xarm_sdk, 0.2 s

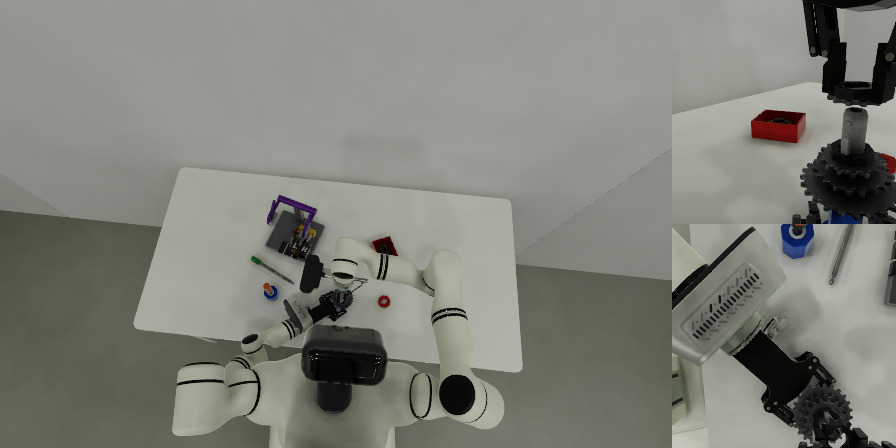R 271 -19 137, 0 0 -100, 98 -17 0, 27. L 269 -17 24, 53 -77 -35, -82 -57 0, 43. Camera 19 3 1282, 38 0 -92, 3 -100 1
right.set_servo_cartesian([271.4, -18.6, 137.4, 179.9, -0.2, 80.0])
right.set_gripper_position(391)
left.set_servo_cartesian([268.6, -17.4, 23.7, 179.4, -69.7, -54.8])
left.set_gripper_position(617)

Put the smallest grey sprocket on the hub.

right.set_servo_cartesian([270.2, -18.2, 133.6, 179.9, -0.2, 80.1])
right.set_gripper_position(0)
